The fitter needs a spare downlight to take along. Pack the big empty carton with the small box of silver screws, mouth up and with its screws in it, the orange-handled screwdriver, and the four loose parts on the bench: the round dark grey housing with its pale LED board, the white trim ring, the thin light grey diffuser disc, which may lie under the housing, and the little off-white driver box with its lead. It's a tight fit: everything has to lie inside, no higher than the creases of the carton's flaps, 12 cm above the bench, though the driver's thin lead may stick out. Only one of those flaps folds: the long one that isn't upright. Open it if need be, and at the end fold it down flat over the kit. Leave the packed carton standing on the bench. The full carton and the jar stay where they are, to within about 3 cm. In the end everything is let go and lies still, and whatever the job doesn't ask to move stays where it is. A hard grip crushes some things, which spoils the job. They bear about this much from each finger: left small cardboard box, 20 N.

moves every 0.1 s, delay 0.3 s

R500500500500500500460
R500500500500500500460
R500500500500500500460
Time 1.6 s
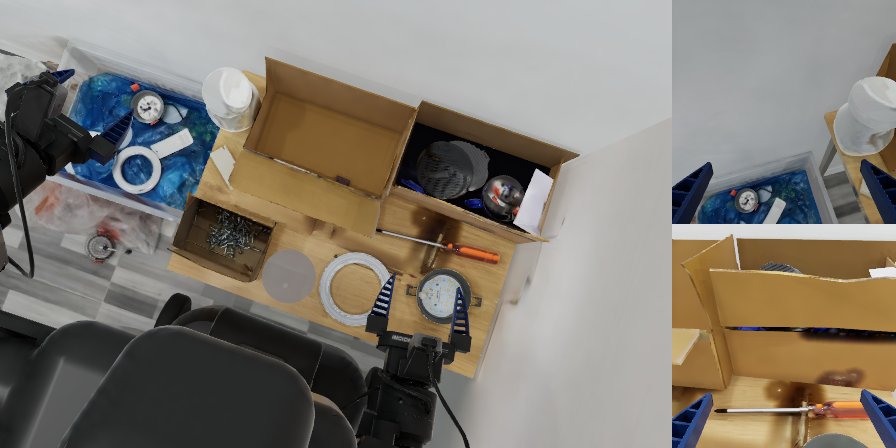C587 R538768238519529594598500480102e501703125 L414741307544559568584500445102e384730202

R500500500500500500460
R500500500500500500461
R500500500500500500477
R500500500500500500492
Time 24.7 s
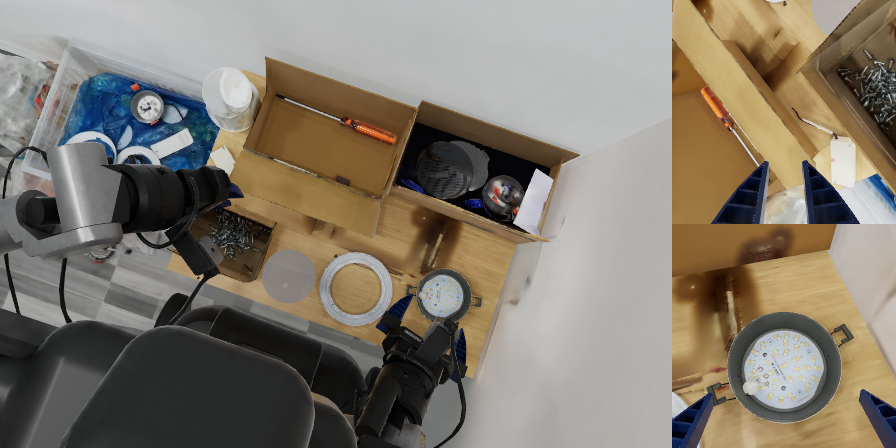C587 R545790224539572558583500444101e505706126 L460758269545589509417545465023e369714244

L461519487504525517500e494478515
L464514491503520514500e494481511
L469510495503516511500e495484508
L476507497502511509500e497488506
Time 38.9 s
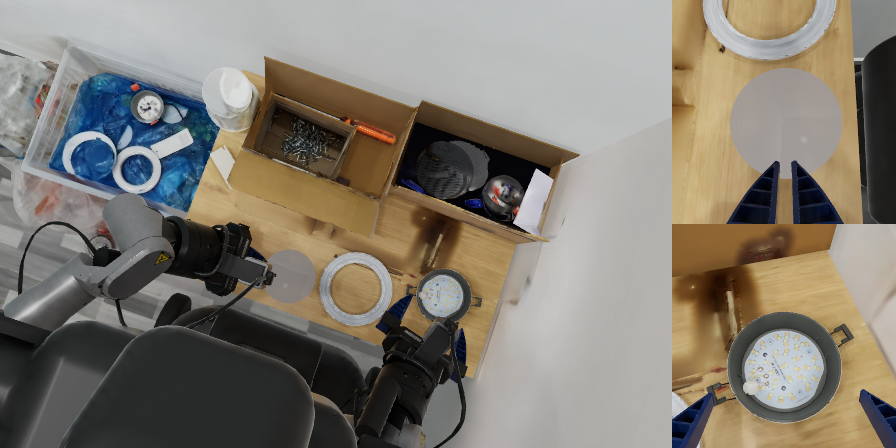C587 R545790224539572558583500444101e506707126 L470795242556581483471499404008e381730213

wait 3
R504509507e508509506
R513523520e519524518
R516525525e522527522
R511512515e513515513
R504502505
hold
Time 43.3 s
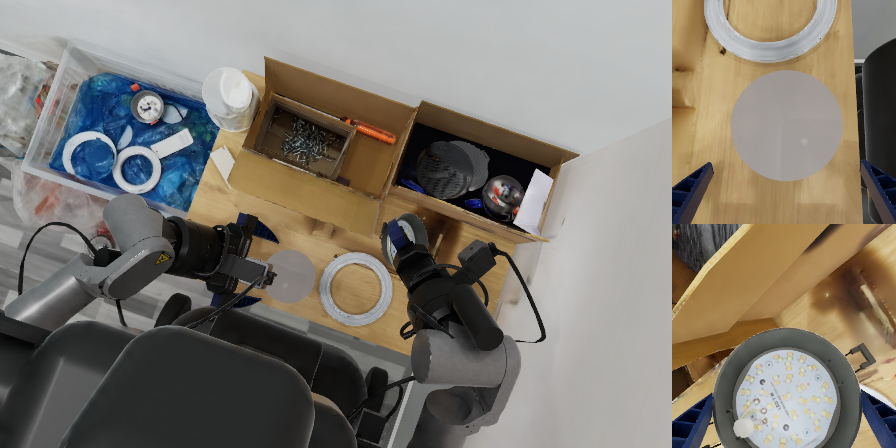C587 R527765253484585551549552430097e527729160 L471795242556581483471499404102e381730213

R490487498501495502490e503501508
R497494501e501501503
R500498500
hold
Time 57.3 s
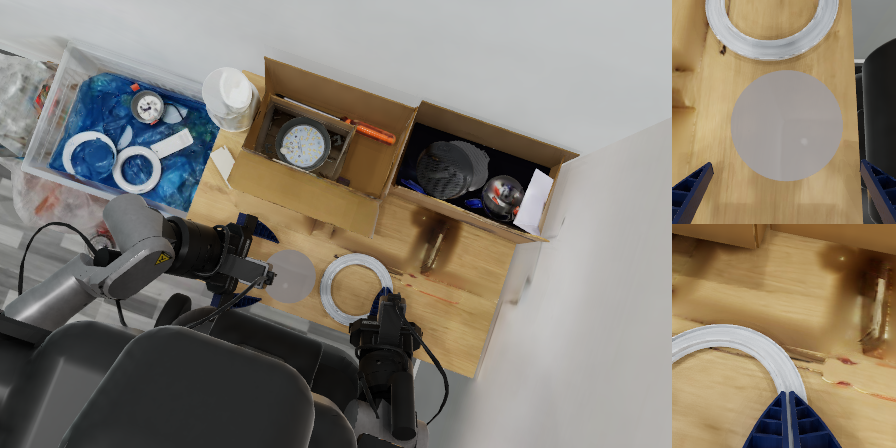C587 R524801234506571570600500492002e508712131 L471795242556581483471499404102e381730213

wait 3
R502497501e500499500
R508486503500498500499e501498498
R514471507500495500499e502497496
R514457509501492500499e504495495
R507445510504487499499e505494494
R496438509506483498499e505493493
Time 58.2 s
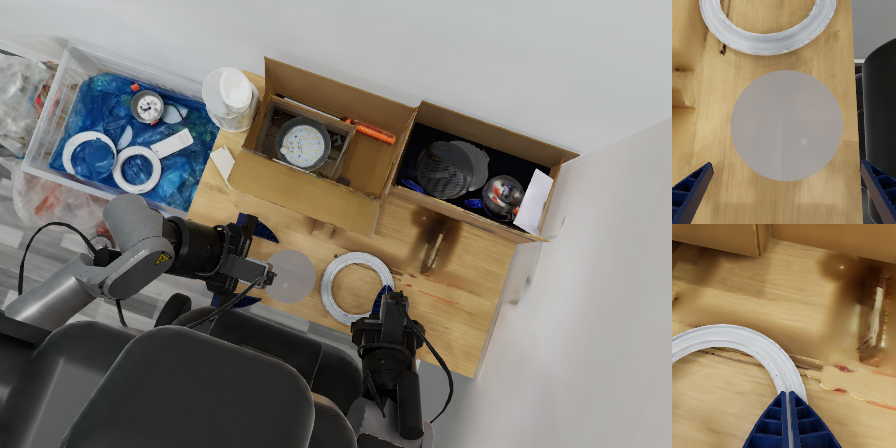C587 R525799235504571570600501493002e508712130 L471795242556581483471499404102e381730213

R488439506506482498499e504494494
R485449503505483497499e504495496
R490468500504488497499e503497497
R497488499502495499499e502498499
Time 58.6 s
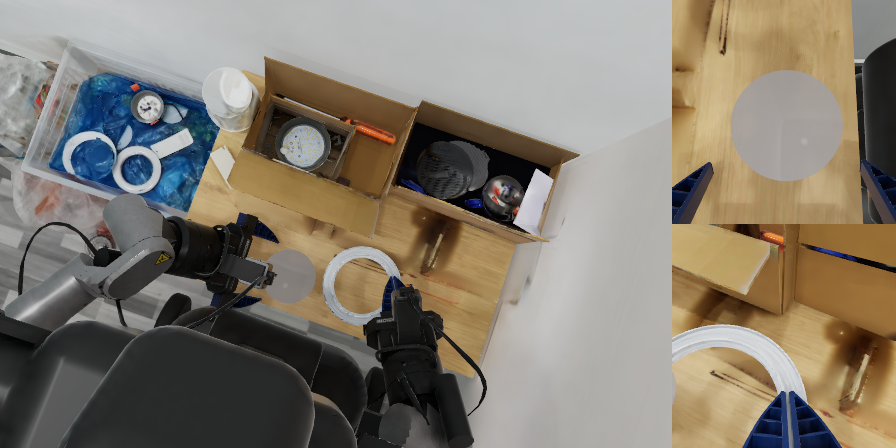C587 R524775239488567574599501515002e510709128 L471795242556581483471499404102e381730213

R501499498
R501501498
hold
hold
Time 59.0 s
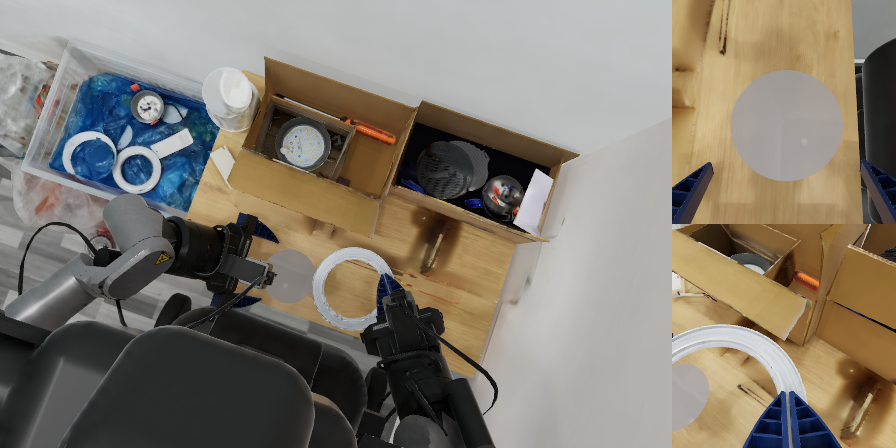C587 R521764240479563575596498529002e510708127 L471795242556581483471499404102e381730213

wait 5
R499500502e500502502
R496500507500498500499e503507506
R492499515501495500499e507514511
R488497522503492499499e511519517
R485496528503490498499e514523522
R482495533503488498498e517526529
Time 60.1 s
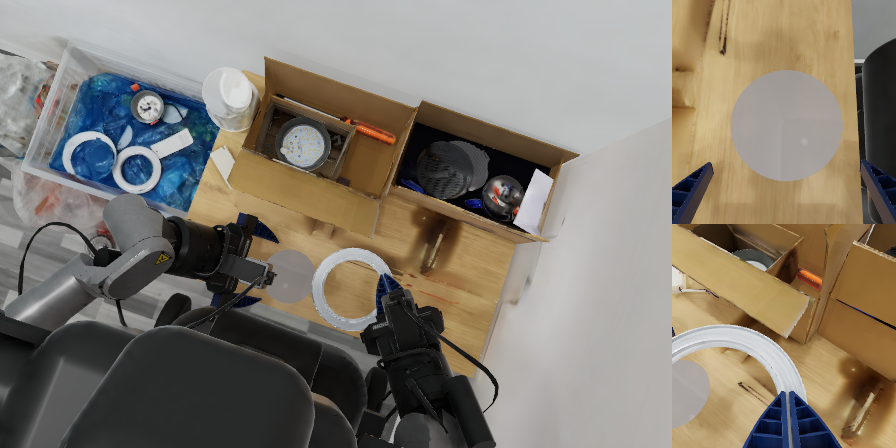C587 R520764240478564574595498530002e511709128 L471795242556581483471499404102e381730213

R480492537504487497498e520528536
R479490539504486495498e522527541
R478488541504484494498e523526548
R479485543504483493498e524523555
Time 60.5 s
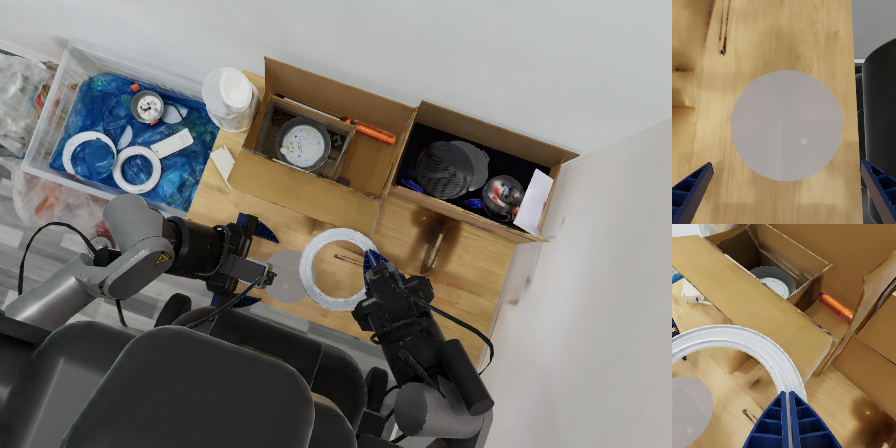C587 R515764249469563571590495543002e517718137 L471795242556581483471499404102e381730213

R480482543504484490498e524518559
R482479543504484488498e523513562
R483477542504485487498e521507565
R488474541504486486498e518501565
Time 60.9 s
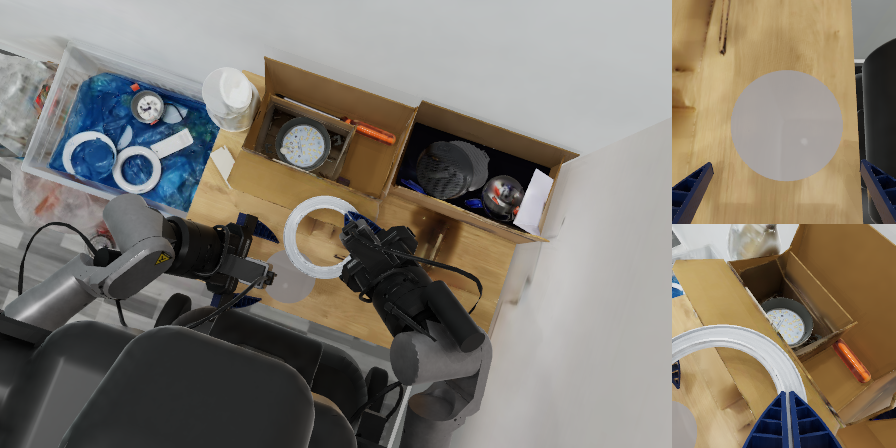C587 R505760266459564565576484563002e526728158 L471795242556581483471499404102e381730213

R489471538504487485498e516495565
R493469537504490484498e513489562
R495467534504491484498e511484559
R497466531505493484498e508481554
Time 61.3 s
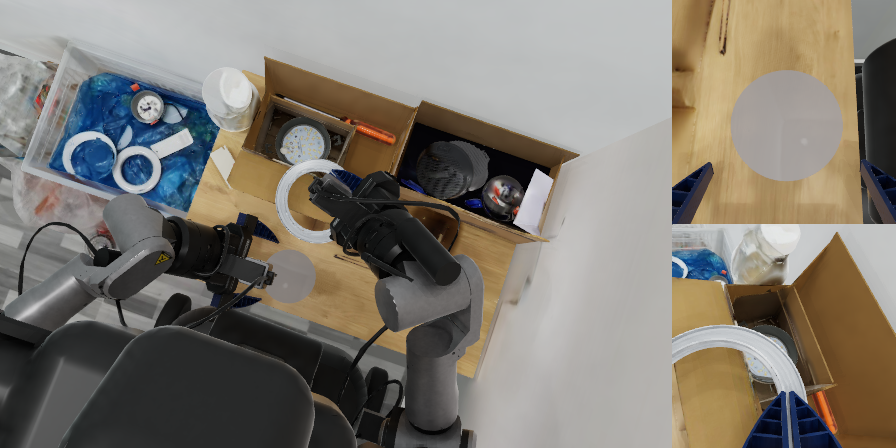C587 R500753280458569559560471575002e533731180 L471795242556581483471499404102e381730213

R500466528505495485498e506479547
R500468524504496486498e504479542
R501470521504497488498e502480535
R500475516504498491498e501483527
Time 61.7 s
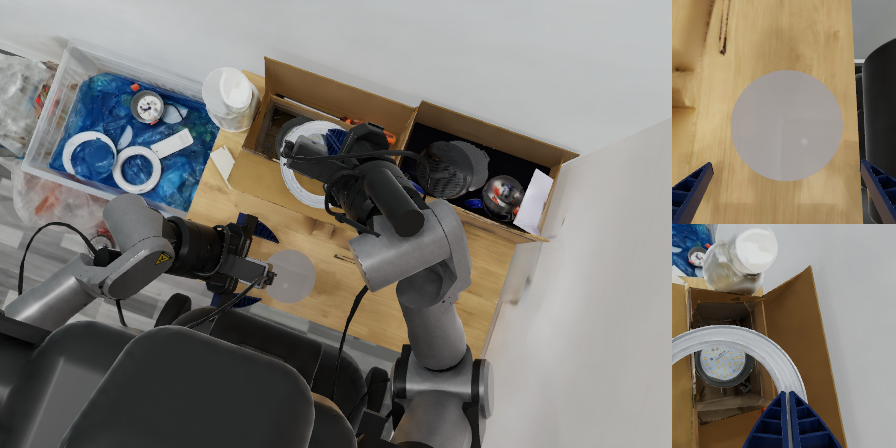C587 R499740294469575559540454580002e538725205 L471795242556581483471499404102e381730213

R500481511503499493498e501487519
R500488507502499495498e500491512
R500494504e500496505
R500498501
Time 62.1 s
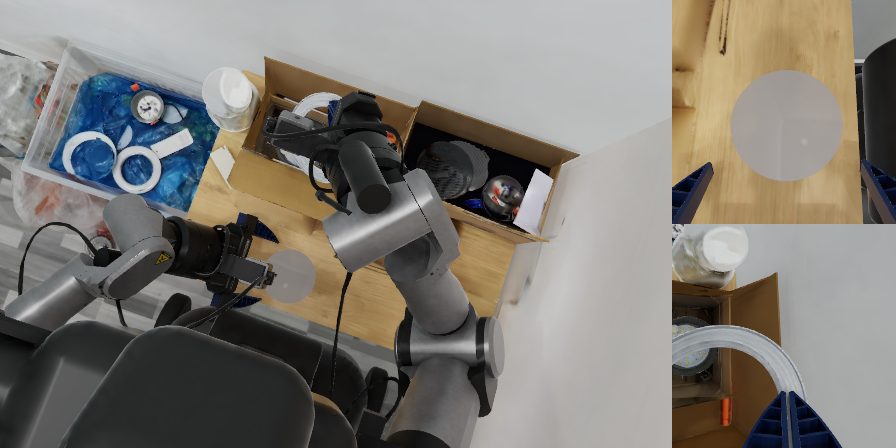C587 R500730301479576561529445578002e539718218 L471795242556581483471499404102e381730213

hold
hold
hold
hold
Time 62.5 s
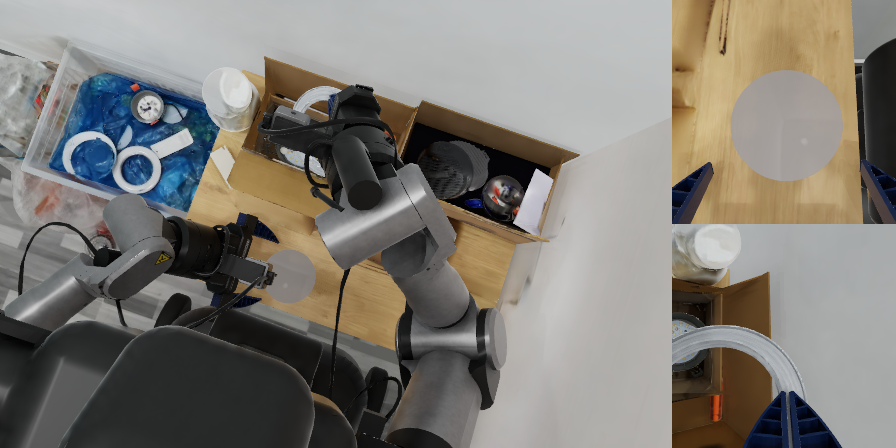C587 R500727303481576562527443578002e539716221 L471795242556581483471499404102e381730213

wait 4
R496502500499500500498e500498503
R487510500495498498498e500492510
R478521498490496495498e500484519
R478529496486496491498e500476526
R487535494484498486498e499468530
R504536495484502481498e498463531
R523531497486506478498e496460530
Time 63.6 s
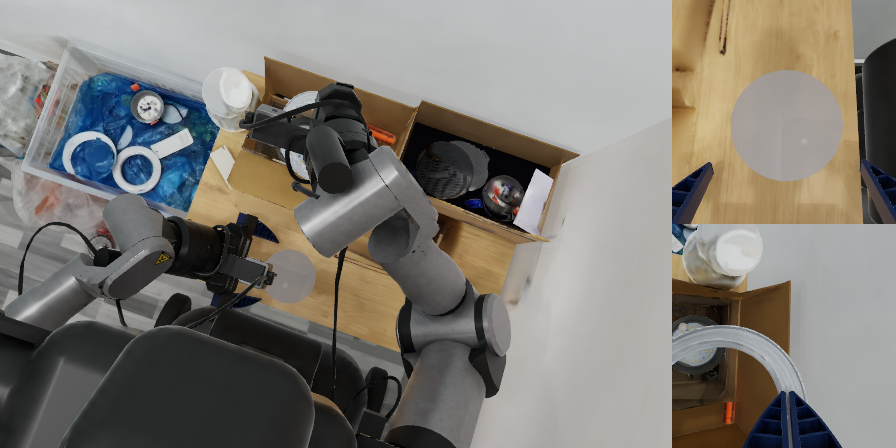C587 R493733302483583554522450584002e539711226 L471795242556581483471499404102e381730213

R541522501489511476499e496459526
R553511504492514476498e495460522
R555500507496515479498e496464517
R547493507499513484498e497472511
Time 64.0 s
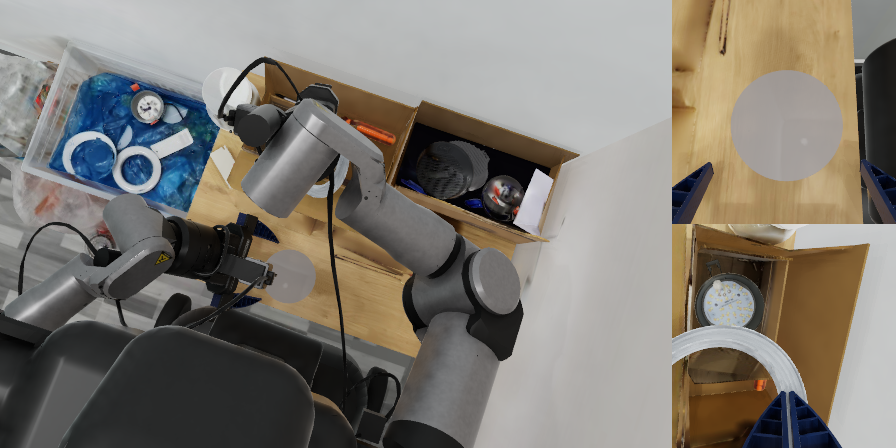C587 R497747299508594534516465592002e538697237 L471795242556581483471499404102e381730213

R530493505500508490498e498483506
R512497502500504496498e499493503
R503499500
hold
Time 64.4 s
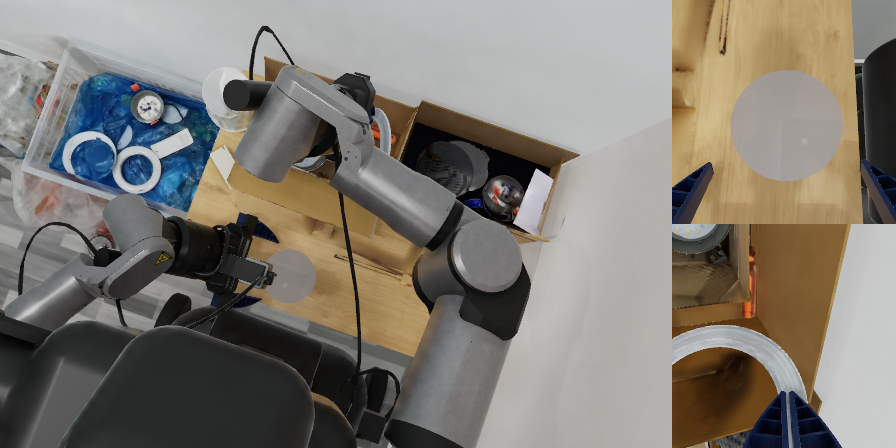C587 R516748301538589525524465590002e536684244 L471795242556581483471499404102e381730213

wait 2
R500508501502502500498e499506498
R502527505507507501498e498520494
R503551505510512503498e495537488
R503565500512514504498e492547481
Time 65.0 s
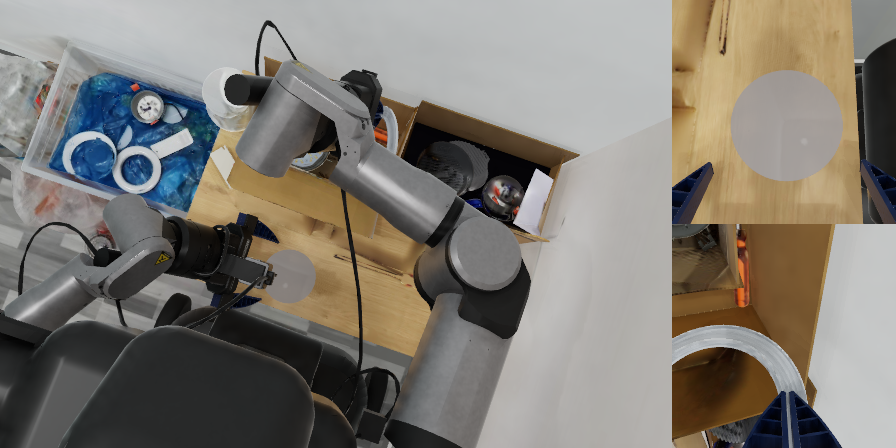C587 R518747302541588524526463589002e536684244 L471795242556581483471499404102e381730213

R501567494512513504498e490548477
R498558489509510503498e490540478
R500500500500500500498
R500500500500500500499
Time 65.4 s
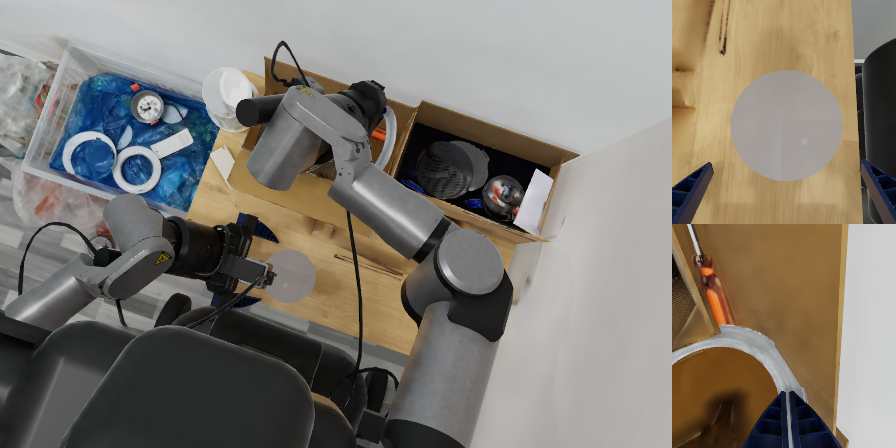C587 R521764306544583534542447574002e534696240 L471795242556581483471499404102e381730213

R500492514507502501499
R498508498
R498502499
R498501500
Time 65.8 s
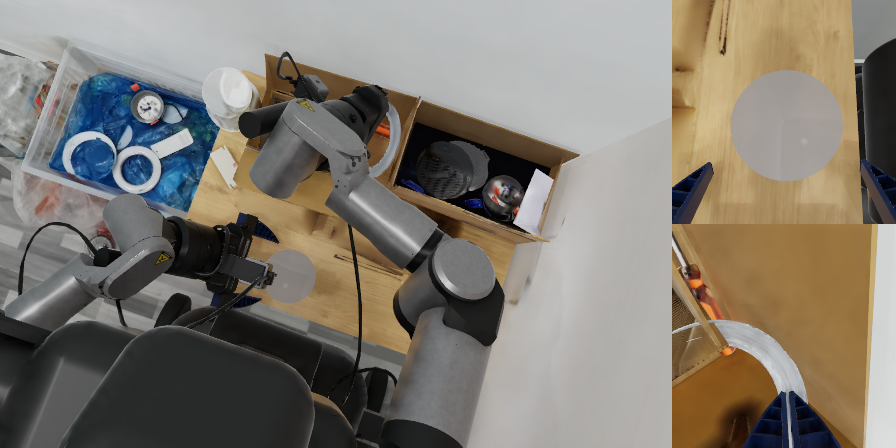C587 R522767308545581538545443569002e533701237 L471795242556581483471499404102e381730213

R498501500
R497502499500499497499
R496503498500498494499
R495503497500498493498
R496501499501498493499
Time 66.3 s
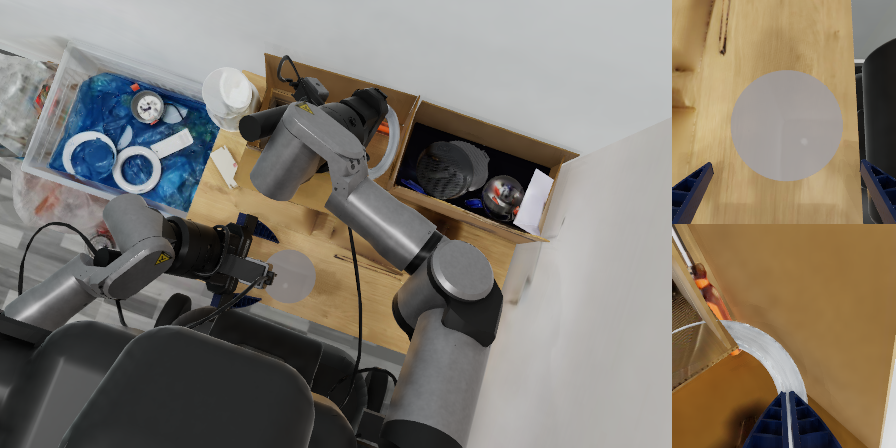C587 R521769307545581538545443568002e533701237 L471795242556581483471499404102e381730213

R498500500501499496499e495494505
Re499493504
R502498502
hold
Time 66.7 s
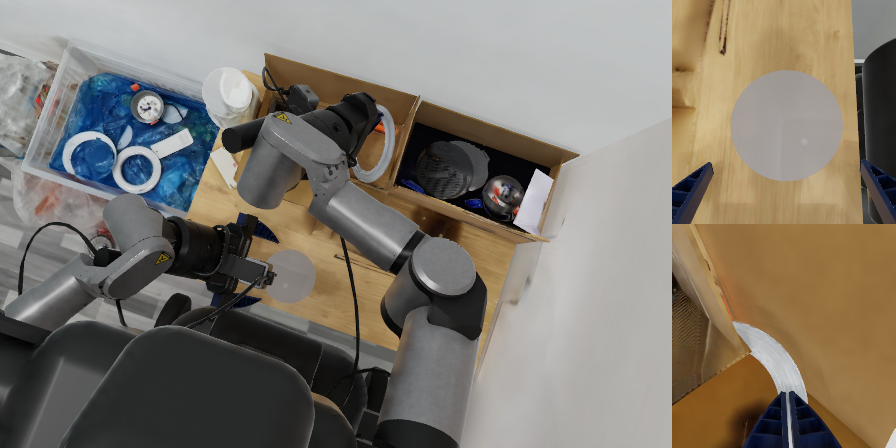C587 R520770306551576540538438569002e528702237 L471795242556581483471499404102e381730213

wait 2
R503503499502503500499
R504507498503506500499
R503511496503507500499
R502512496503507500498
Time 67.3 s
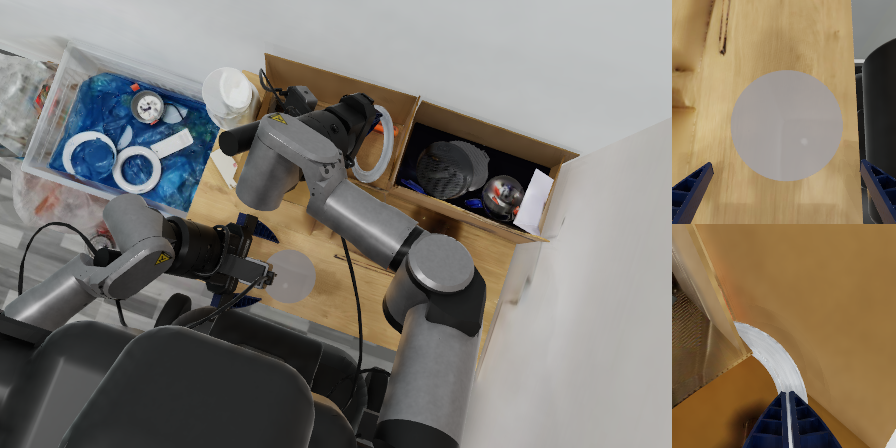C587 R520770307552576540538438569002e528701238 L471795242556581483471499404102e381730213

R502512496502506501499e494499502
R502510496502505501499e497497503
R502503500502503500499
R501504499501502501499
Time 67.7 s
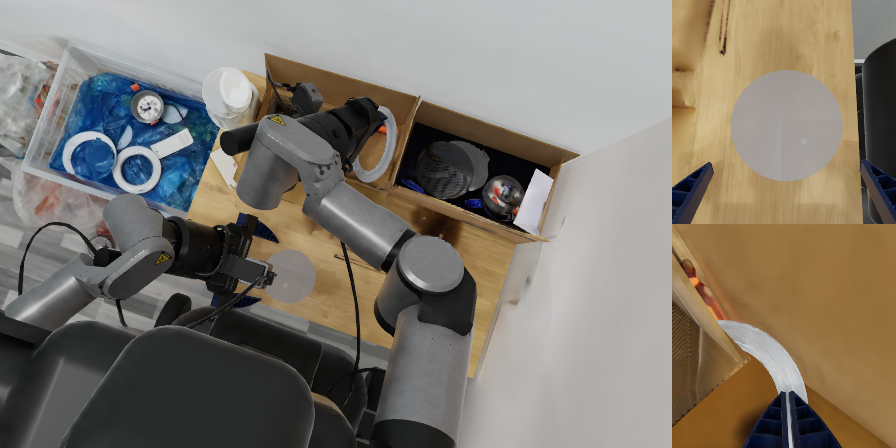C587 R522774306556574538545434560002e525703237 L471795242556581483471499404102e381730213

R500505499501502502499
R501505498501503502499
R502505498501503501498
R501506498501503502499e499496503
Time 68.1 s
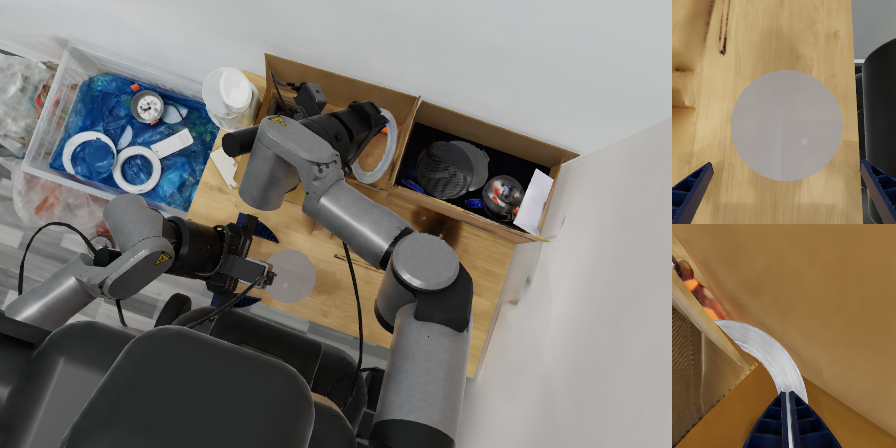C587 R523776305557573538549433556002e525702238 L471795242556581483471499404102e381730213

R500506498500502502498e500494504
R502500502
hold
hold
